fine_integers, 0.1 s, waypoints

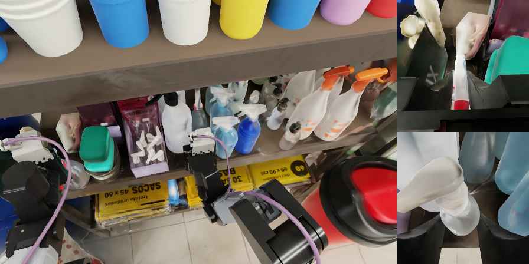R 386 -16 54, 92 24 -31, 26 -97 0, 42. L 276 347 170, 84 42 -34, 44 -90 0, 19. Camera 20 -30 816, 49 1 -87, 6 -100 2
38643,-1595,5374,-24082,-3133,-17444,4174,27601,34691,17020,-23134,-5356,-16264,1902

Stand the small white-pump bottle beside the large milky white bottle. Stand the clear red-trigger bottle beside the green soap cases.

38668,-1661,5412,-24102,-3179,-17464,0,29060,35546,17701,-22937,-5608,-16275,0
